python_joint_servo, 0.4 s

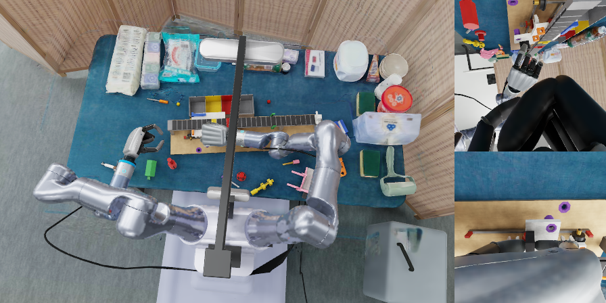R joints 75 -90 13 -84 -99 24 -35, 347 80 92, 18 1 -98, -12 99 -1, 12, tips -9 102 112, -23 122 132, -28 81 85, -45 82 78, -63 85 73. L joints -16 -69 16 -111 83 95 -23, 292 256 205, 33 -91 -26, 94 30 14, 19, tips -5 94 117, 14 117 145, 16 84 79, 34 89 74, 51 87 66. Camera -70 -10 1304, 29 3 -96, 9 -100 0
right.servo_j([1.308, -1.570, 0.225, -1.463, -1.735, 0.422, -0.617])
right.gripper.move(0.012)
right.move_thumb(-0.009, 0.102, 0.112)
right.move_index(-0.023, 0.122, 0.132)
right.move_middle(-0.028, 0.081, 0.085)
right.move_ring(-0.045, 0.082, 0.078)
right.move_little(-0.063, 0.085, 0.073)
left.servo_j([-0.271, -1.199, 0.276, -1.939, 1.447, 1.661, -0.409])
left.gripper.move(0.019)
left.move_thumb(-0.005, 0.094, 0.117)
left.move_index(0.014, 0.117, 0.145)
left.move_middle(0.016, 0.084, 0.079)
left.move_ring(0.034, 0.089, 0.074)
left.move_little(0.051, 0.087, 0.066)

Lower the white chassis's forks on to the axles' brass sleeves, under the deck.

right.servo_j([1.317, -1.590, 0.253, -1.460, -1.699, 0.393, -0.655])
right.gripper.move(0.000)
right.move_thumb(-0.010, 0.102, 0.112)
left.gripper.move(0.025)
left.move_thumb(-0.005, 0.094, 0.116)
left.move_index(0.014, 0.116, 0.145)
